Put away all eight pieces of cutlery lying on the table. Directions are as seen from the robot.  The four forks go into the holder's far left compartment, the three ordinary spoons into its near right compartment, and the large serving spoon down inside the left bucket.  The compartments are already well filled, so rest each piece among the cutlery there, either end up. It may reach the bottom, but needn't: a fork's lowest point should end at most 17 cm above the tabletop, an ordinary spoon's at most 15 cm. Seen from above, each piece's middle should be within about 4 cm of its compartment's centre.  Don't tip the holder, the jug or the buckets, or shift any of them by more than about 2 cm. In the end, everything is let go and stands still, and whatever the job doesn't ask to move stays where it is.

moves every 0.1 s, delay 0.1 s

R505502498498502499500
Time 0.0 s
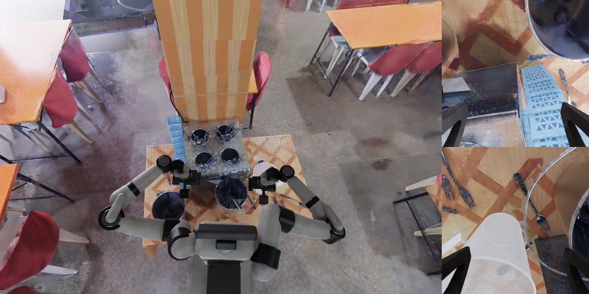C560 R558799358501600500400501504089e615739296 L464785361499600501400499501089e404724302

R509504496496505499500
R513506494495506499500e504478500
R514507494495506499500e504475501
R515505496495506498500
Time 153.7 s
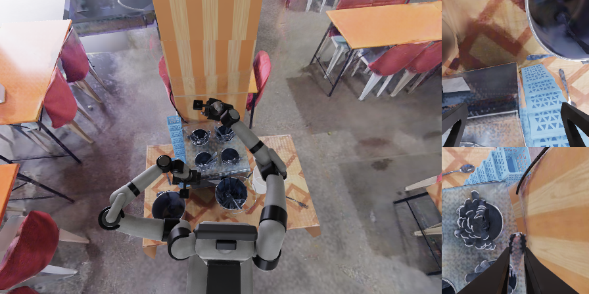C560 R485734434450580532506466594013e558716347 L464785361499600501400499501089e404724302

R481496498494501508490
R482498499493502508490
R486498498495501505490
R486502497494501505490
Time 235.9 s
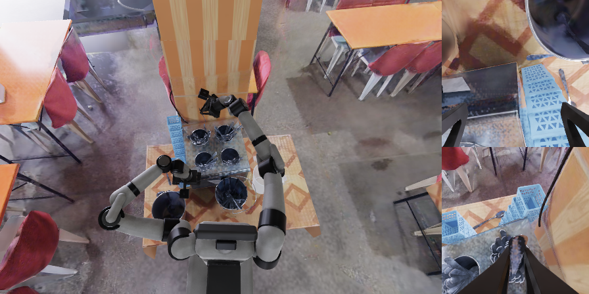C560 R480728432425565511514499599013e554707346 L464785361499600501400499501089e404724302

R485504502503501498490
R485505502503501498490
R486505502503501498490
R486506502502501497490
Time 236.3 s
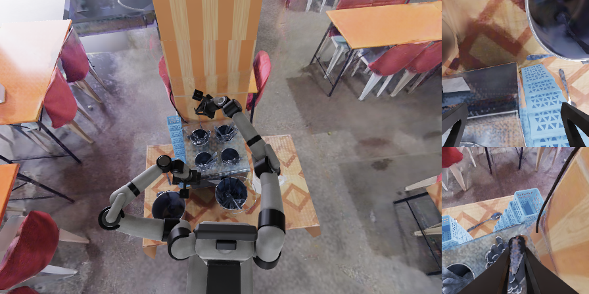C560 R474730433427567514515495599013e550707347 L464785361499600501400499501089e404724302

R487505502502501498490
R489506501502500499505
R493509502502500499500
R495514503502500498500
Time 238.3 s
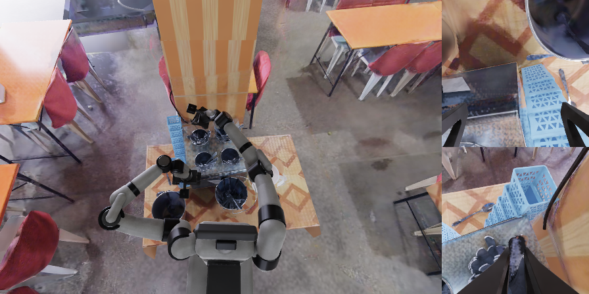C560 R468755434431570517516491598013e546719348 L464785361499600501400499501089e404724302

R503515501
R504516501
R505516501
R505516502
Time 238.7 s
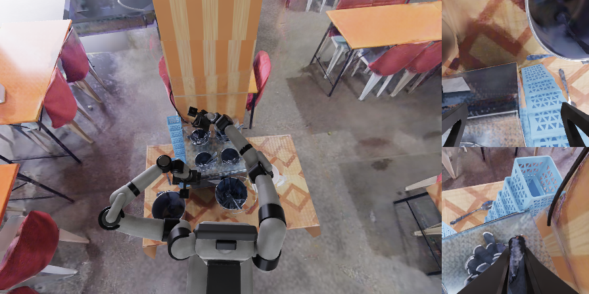C560 R469761434431570517516492598013e547721348 L464785361499600501400499501089e404724302

R503514501
R502514501
R503515500
R503514501e504511499
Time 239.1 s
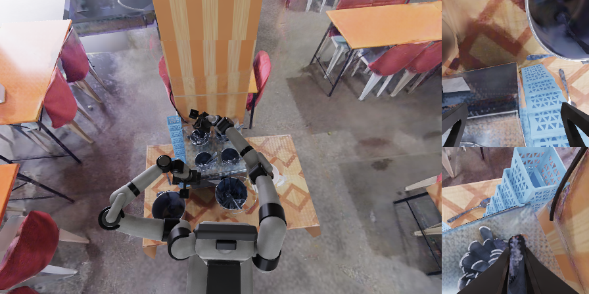C560 R469765434431570517516491598013e547724348 L464785361499600501400499501089e404724302

R503512500
R502510500
R501507500
R501507500
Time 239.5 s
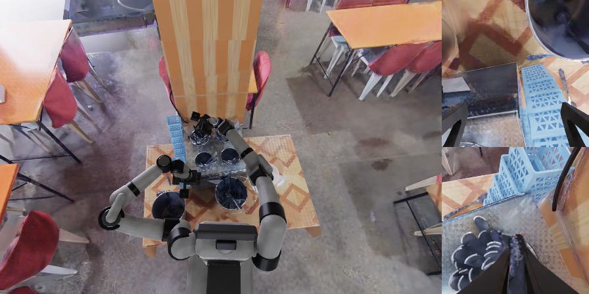C560 R471770435431570518516491598013e548727348 L464785361499600501400499501089e404724302

R501507500
R502507500
R502507500
R502507500
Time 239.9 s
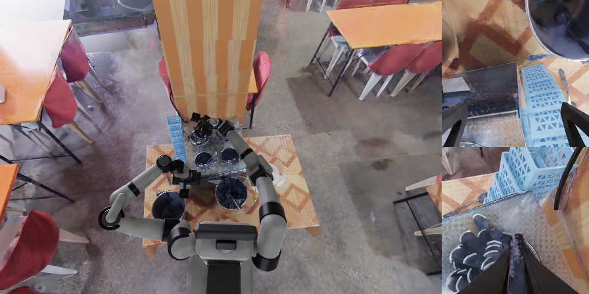C560 R471772435431570518516491598013e548728348 L464785361499600501400499501089e404724302

R502507500
R502508500
R502509501
R502509501
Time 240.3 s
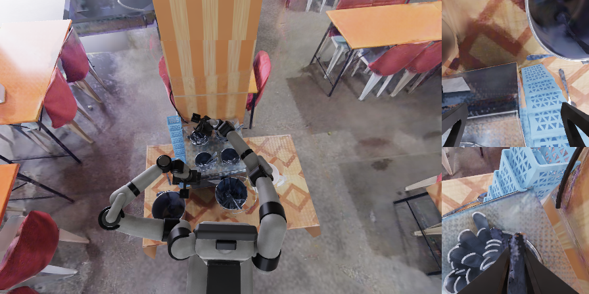C560 R471773435431570518516491598013e548729348 L464785361499600501400499501089e404724302

R502508500
R500505500
R500505501
R500504500
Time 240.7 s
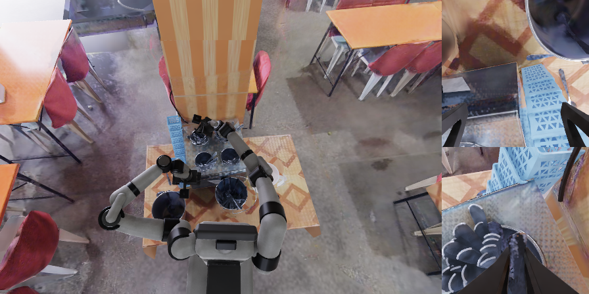C560 R472776435431570517516491598013e548730348 L464785361499600501400499501089e404724302

R501504500
R501503500
R501503500
R501502500
R501502500
R500502500
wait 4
R500501500501500500514
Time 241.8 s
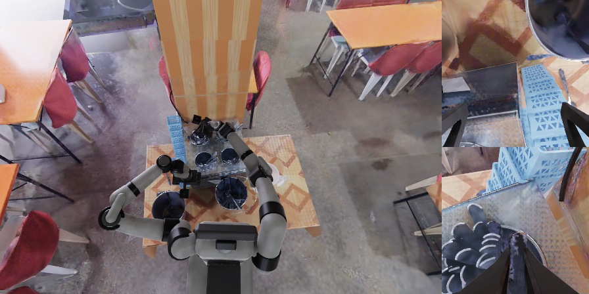C560 R472776435431570518516491598013e548730348 L464785361499600501400499501089e404724302

R500502500
hold
R500499501500500501491
hold
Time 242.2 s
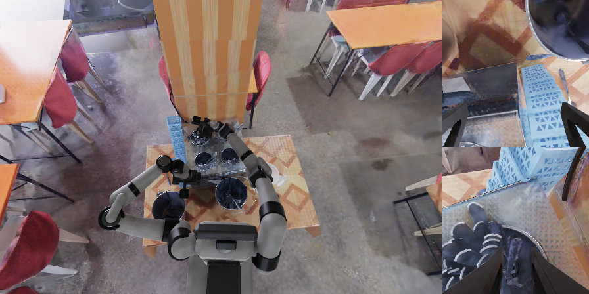C560 R471777434431570518516491598024e548731347 L464785361499600501400499501089e404724302

hold
R500499500500501500507
R500498500500501500507
R500498501500500500505
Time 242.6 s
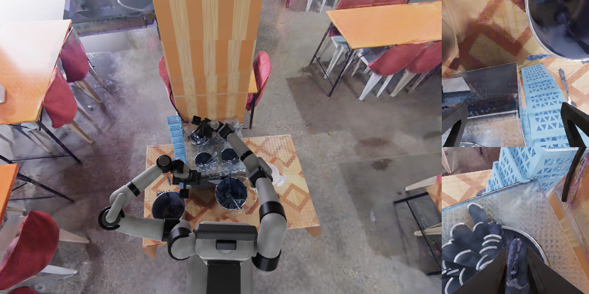C560 R471777435431570518516490598019e548731347 L464785361499600501400499501089e404724302

hold
hold
hold
hold
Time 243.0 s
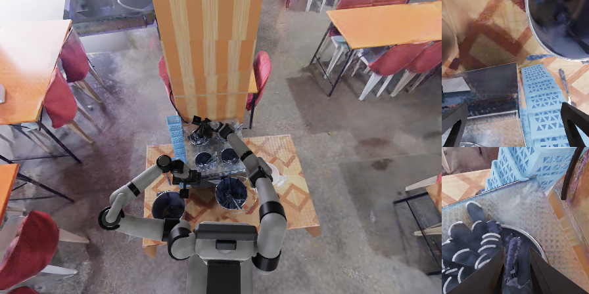C560 R472778435431570518516491598022e548731347 L464785361499600501400499501089e404724302

hold
R503494499
R506488499
R507484499501499499500
R508485499
R507486497501500499500
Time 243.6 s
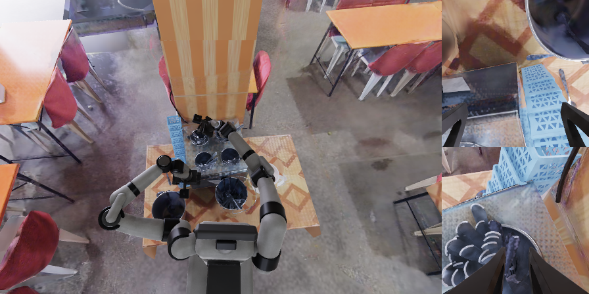C560 R473773435431570518516490598022e551730347 L464785361499600501400499501089e404724302

R507486497
R507486499501500499500
R508487500
R509490497502498498500
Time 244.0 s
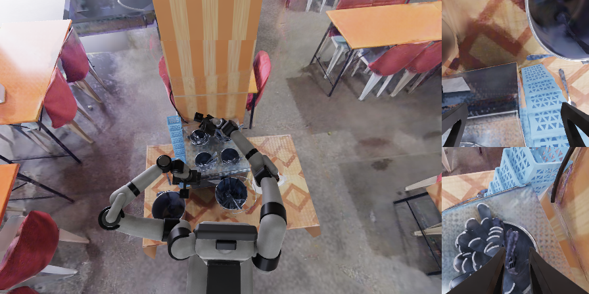C560 R476768434432571519515488598022e555728347 L464785361499600501400499501089e404724302

R512493495504497497500
R515495496504498496500
R517495498504498496500
R516494497504498496500
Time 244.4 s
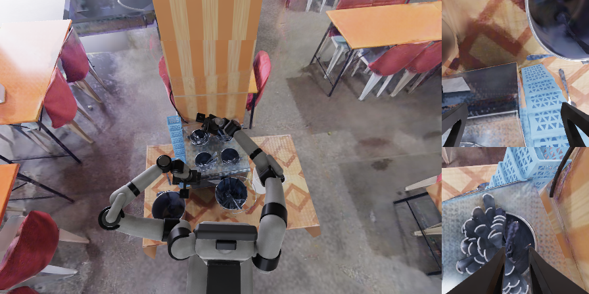C560 R480766432434573520511483598022e560727346 L464785361499600501400499501089e404724302

R515494496504498496500
R513494497504498496500
R513496497504497496500
R515498496504497496500
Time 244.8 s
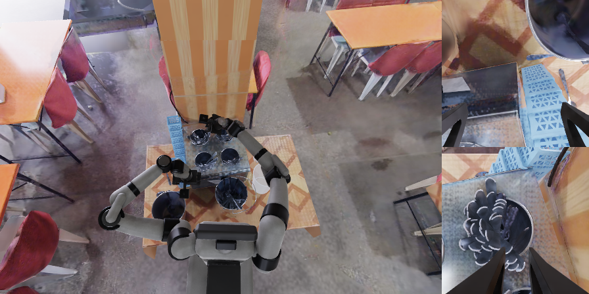C560 R485764431438575522508478597022e565725345 L464785361499600501400499501089e404724302

R516499495504497496500
R516499496505497496500
R516499496505497495500
R516498496505498495500
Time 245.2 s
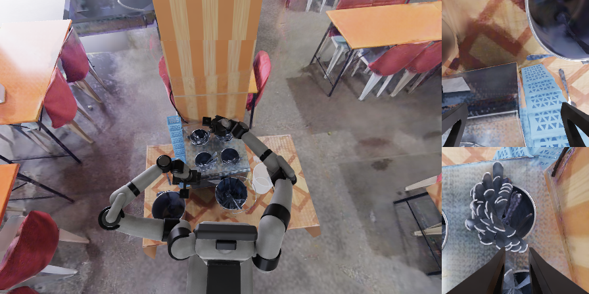C560 R491764429441577523502473596022e571724343 L464785361499600501400499501089e404724302

R511498498504499497500
R511499498504498497500
R513501497505497496500
R516500497505498495500
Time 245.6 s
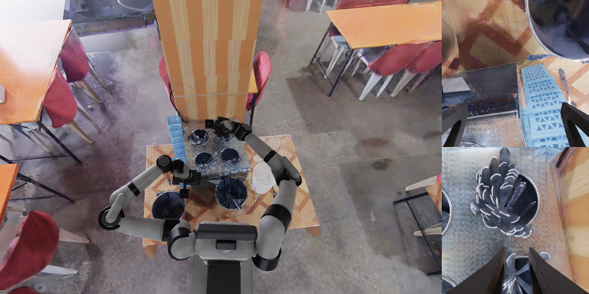C560 R495764427444579525498468595022e575722341 L464785361499600501400499501089e404724302

R517499498506498495500
R516499497506498496500e514500493
R515500496505498496500e514501493
R512503497503498497500
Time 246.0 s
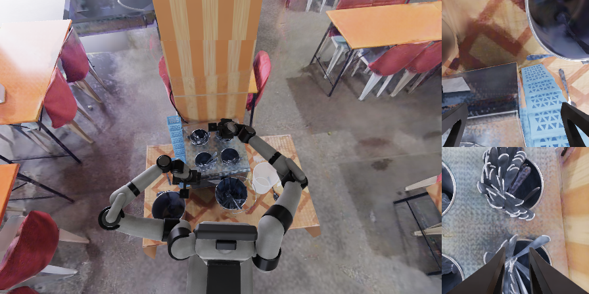C560 R501763425449581529492462592022e580720339 L464785361499600501400499501089e404724302

R513504497503498497506
R514504495504498496506
R515505494504498496500
R516503496505498496500
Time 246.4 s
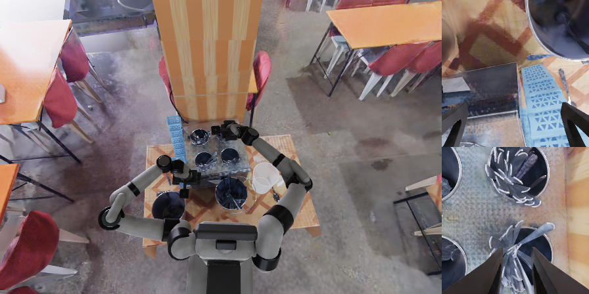C560 R506764423452582531488459590027e584720336 L464785361499600501400499501089e404724302

R516502496505498496500
R515503495504497496500
R514502495504498496500
R514501496505498496505
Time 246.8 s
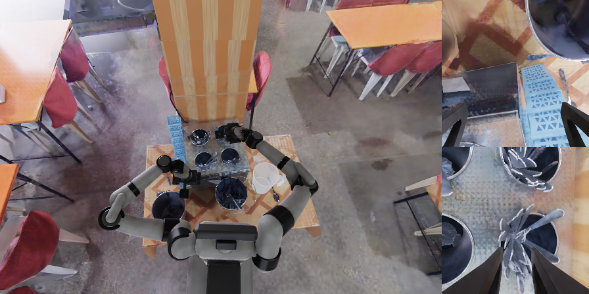C560 R512766421455583533482455588027e588719333 L464785361499600501400499501089e404724302

R514501495505498496505
R515502496504498496500
R515502496504498496500
R514502496505498496500
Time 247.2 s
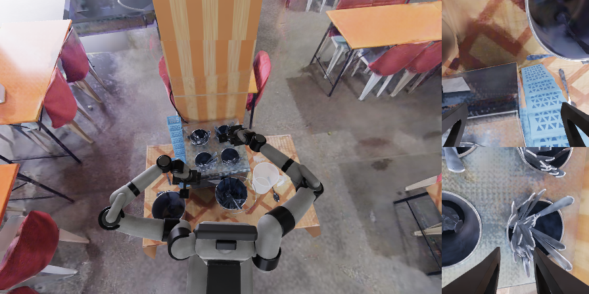C560 R517767419459584536477452585031e592717330 L464785361499600501400499501089e404724302

R514502495505497496500
R514502495504497496500
R512501496504498497500
R511501496504499497505
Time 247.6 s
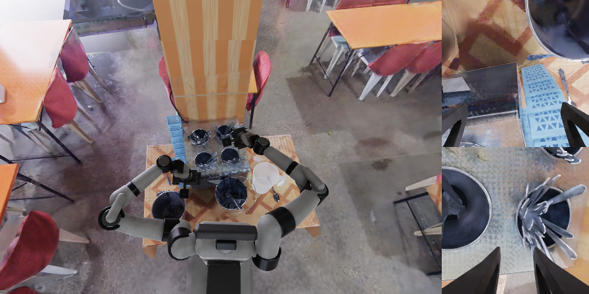C560 R523769417462584539472450582031e595715327 L464785361499600501400499501089e404724302

R512501495504498497505
R514502495504498497500
R515502495504498497500
R514503494504498496500
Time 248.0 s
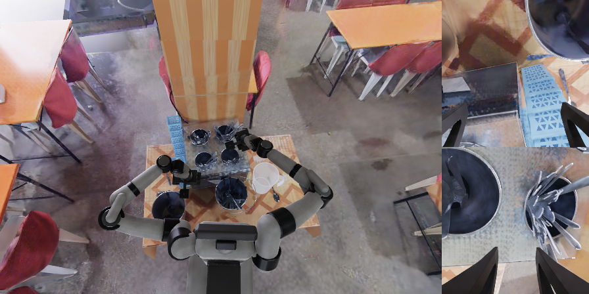C560 R528770415465584542468448579036e598713323 L464785361499600501400499501089e404724302

R513502494504497496500
R513502495504497497500
R514502495504498497500
R509501497502499498500
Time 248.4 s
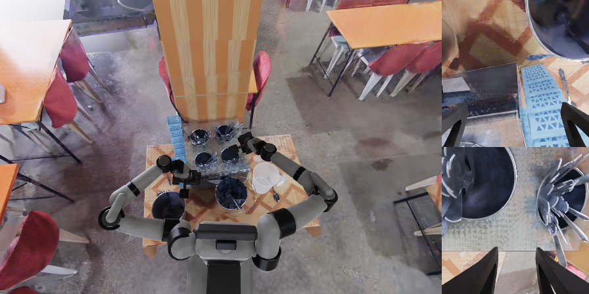C560 R533771413468584544463446575036e601711320 L464785361499600501400499501089e404724302

R508501496502498498505
R509501495503498497505e507500492
R514502494504498496500e508500489
R514506492503498497500
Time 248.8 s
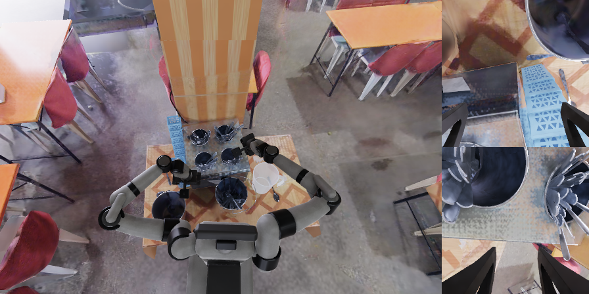C560 R536772411471584546458445572040e603710317 L464785361499600501400499501089e404724302

R515506492502498497500
R514505493503498497500
R512505493503498497500
R513505493503498497500
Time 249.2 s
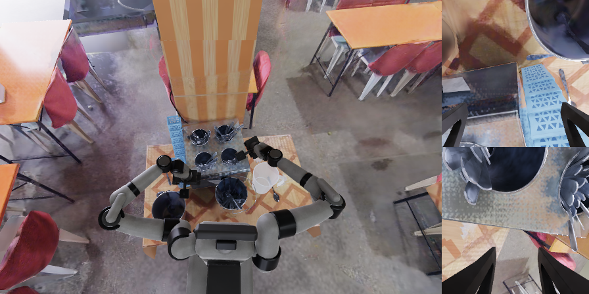C560 R542773409474583549454445569040e605709313 L464785361499600501400499501089e404724302

R508503494
R508503494501498499505
R509504493502498498505
R513506492503498497500
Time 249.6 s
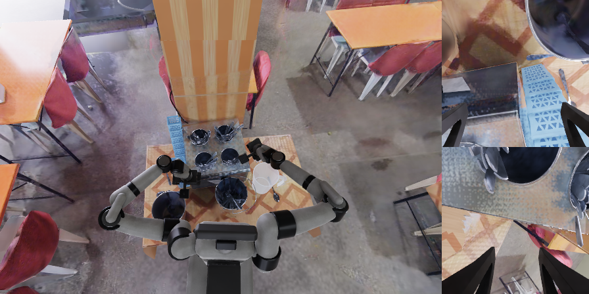C560 R546774406475583550450444567043e606708310 L464785361499600501400499501089e404724302

R513506492502498497500
R512504492502498497500
R512505492503498497500
R512505491503497498500
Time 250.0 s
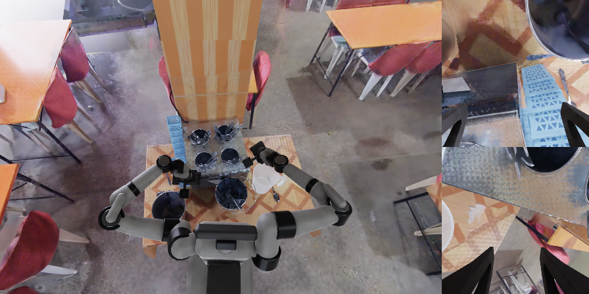C560 R551776404478582552446445564044e608706306 L464785361499600501400499501089e404724302

R512504492502497498500
R508503494
R507504494501498498500
R508504492502498498500
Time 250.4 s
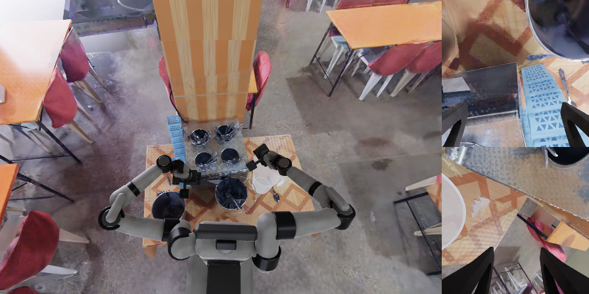C560 R556777402479582554443445561044e609705303 L464785361499600501400499501089e404724302

R511506490502498497500
R512505491502498497500
R511505491502497497500
R512505491502497498500
